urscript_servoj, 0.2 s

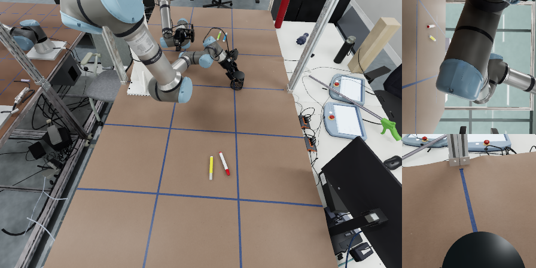R joints 25 -34 65 -73 63 -278, 611 6 83, 68 -12 -73, -19 -98 -1, 84. L joints -11 -109 -86 -214 -97 -97, 202 64 248, -1 -100 3, 0 3 100, 32. Camera 420 -1129 1010, -3 57 -82, 100 6 1
servoj([0.4359, -0.5927, 1.1320, -1.2773, 1.0975, -4.8460]) # right
rq_move(12) # right
servoj([-0.1901, -1.8945, -1.5042, -3.7316, -1.6874, -1.6944]) # left
rq_move(160) # left

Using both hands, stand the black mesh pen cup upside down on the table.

servoj([0.4331, -0.5932, 1.1289, -1.2748, 1.0932, -4.8441]) # right
rq_move(0) # right
rq_move(161) # left
